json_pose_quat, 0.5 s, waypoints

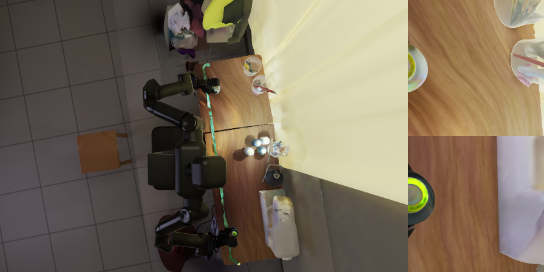R 252 -477 83, 66 7 -75, 9 -100 -1, 46. L 136 504 86, 62 0 -79, 0 -100 0, 48. Camera 54 132 1994, 0 2 -100, 100 0 0
{"right": {"position": [0.252, -0.477, 0.083], "rotation": [0.021, -0.934, -0.040, -0.355], "gripper": 0.046}, "left": {"position": [0.136, 0.504, 0.086], "rotation": [0.001, 0.945, 0.001, 0.326], "gripper": 0.048}}

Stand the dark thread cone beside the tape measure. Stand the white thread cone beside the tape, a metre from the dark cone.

{"right": {"position": [0.252, -0.487, 0.076], "rotation": [0.020, -0.933, -0.040, -0.357], "gripper": 0.001}, "left": {"position": [0.129, 0.504, 0.077], "rotation": [0.001, 0.945, 0.002, 0.326], "gripper": 0.002}}
